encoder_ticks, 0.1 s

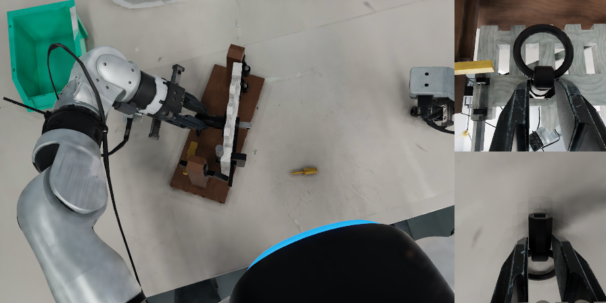R joints -55 -79 85 48 38 -11 63, 235 -376 20, 7 17 -98, 89 -46 -2, 18. L joints -100 33 -129 48 95 29 76, 312 18 105, -28 -64 -72, 90 -43 2, 18. Camera 91 48 675, 27 -8 -96, -30 -95 0
1424,1145,3017,2590,2486,1922,2764,18,905,2429,576,2592,3128,2377,2907,18

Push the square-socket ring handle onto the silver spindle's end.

1405,1116,3017,2562,2480,1938,2771,0,905,2429,576,2593,3128,2377,2908,0
